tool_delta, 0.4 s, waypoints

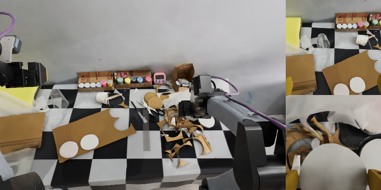R 211 640 462, 1 88 48, 100 1 -4, 71. L -342 362 387, -3 72 69, 100 -1 6, 93. Camera 723, 0 75 66, 100 0 0

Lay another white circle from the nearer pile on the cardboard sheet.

R464351480493500509489 L500500500500500500501
